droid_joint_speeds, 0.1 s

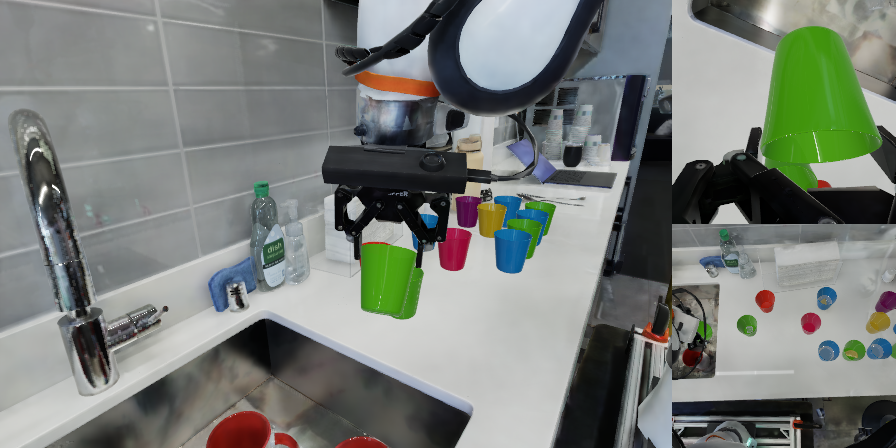R joints 6 -24 11 -164 -8 145 87, 359 81 169, 13 -13 -98, 89 44 6, 77. Camera 103 470 375, 63 -71 -31, -75 -66 -4

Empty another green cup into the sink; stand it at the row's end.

[0.52, 0.45, -0.12, 0.11, 0.95, 0.25, -0.15, 0.58]
